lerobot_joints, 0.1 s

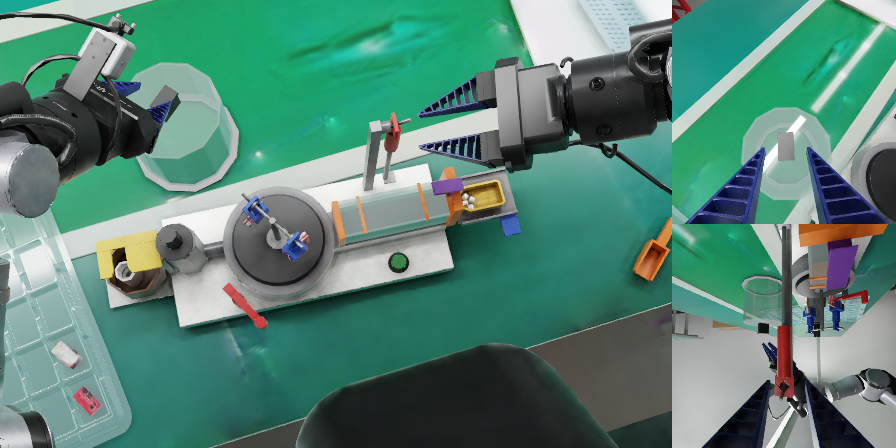R joints -24 -66 20 -91 -132 59 9, 403 -166 250, 24 85 -46, -96 27 -1, 36. L joints -48 39 -17 -80 65 68 117, 556 124 198, 46 -54 -71, -76 -65 0, 43. Camera 138 21 1119, 22 -7 -97, -29 -96 0
{"right_j1.pos": -24.5, "right_j2.pos": -66.3, "right_j3.pos": 20.0, "right_j4.pos": -91.3, "right_j5.pos": -131.8, "right_j6.pos": 58.7, "right_j7.pos": 8.7, "right_grip.pos": 35, "left_j1.pos": -48.2, "left_j2.pos": 38.7, "left_j3.pos": -16.6, "left_j4.pos": -79.9, "left_j5.pos": 64.9, "left_j6.pos": 67.6, "left_j7.pos": 116.7, "left_grip.pos": 42}

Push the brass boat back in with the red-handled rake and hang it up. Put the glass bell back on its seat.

{"right_j1.pos": -25.1, "right_j2.pos": -65.1, "right_j3.pos": 20.2, "right_j4.pos": -89.6, "right_j5.pos": -132.1, "right_j6.pos": 59.3, "right_j7.pos": 8.0, "right_grip.pos": 35, "left_j1.pos": -48.2, "left_j2.pos": 38.7, "left_j3.pos": -16.6, "left_j4.pos": -79.9, "left_j5.pos": 64.9, "left_j6.pos": 67.6, "left_j7.pos": 116.6, "left_grip.pos": 41}
